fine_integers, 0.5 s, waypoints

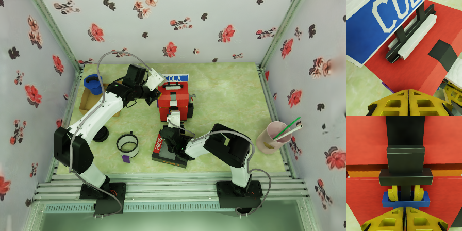R 330 -15 117, 98 2 -20, 2 -100 1, 0. L 380 52 236, 46 -53 -71, -77 -64 -1, 0. Camera -158 -15 985, 49 0 -87, -1 -100 -1
33026,-1470,11650,-24289,-320,-19862,0,37984,5151,23633,23951,-11305,9915,0

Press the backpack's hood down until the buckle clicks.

31279,-1683,12003,-24297,-308,-19817,0,38059,4812,20093,24250,-11227,9622,0
